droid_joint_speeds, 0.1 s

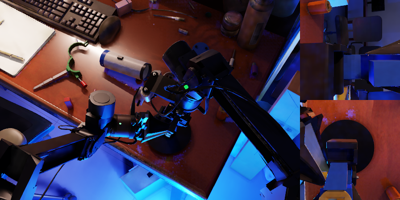R joints 34 120 122 -80 -6 -31, 361 -42 150, 9 21 -97, 91 -42 -1, 24. L joints -25 109 55 32 60 -61, 338 -21 112, 5 -98 -21, -11 -22 97, 22. Camera 2 -4 879, 48 4 -88, 2 -100 -3

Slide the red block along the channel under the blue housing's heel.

[0.00, 0.00, 0.01, -0.01, 0.00, 0.00, 1.00, 0.01, 0.02, 0.01, 0.00, 0.01, 0.00, 0.69]
